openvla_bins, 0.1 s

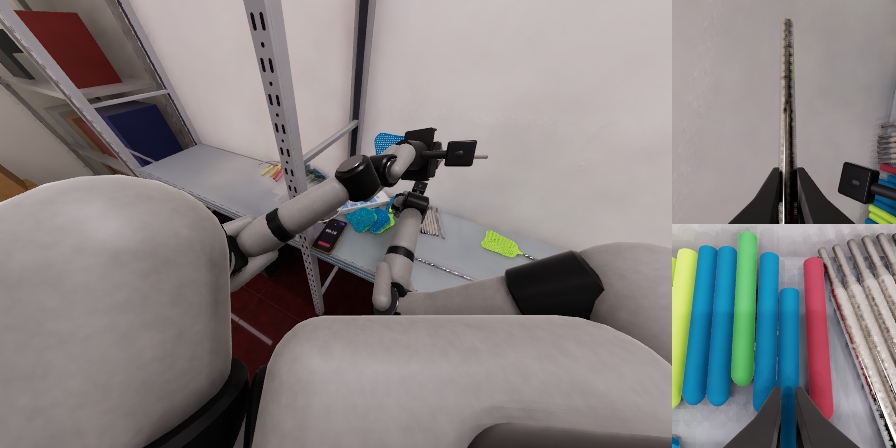R 290 -39 742, 33 6 94, 88 34 -33, 7. L 242 -158 445, 83 -16 53, 0 96 30, 9. Base. Camera 530, -1 -70 -72

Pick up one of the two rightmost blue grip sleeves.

126 130 126 127 128 128 18 128 128 128 128 128 128 0 128 128 128
